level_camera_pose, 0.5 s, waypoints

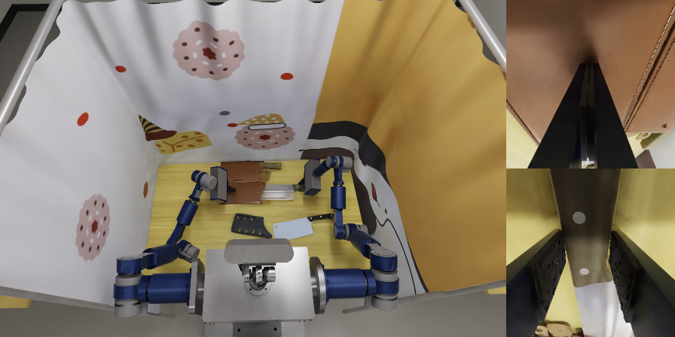R 251 1341 631, -24 97 8, -7 7 -100, 30. L -95 1344 613, 42 89 20, -3 -21 98, 0. Camera 1369, 1 88 48, 100 -1 0
R563835408476597508493507400030 L476836403542589520497479598000

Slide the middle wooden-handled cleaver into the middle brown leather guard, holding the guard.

R533836408476597508493506400000
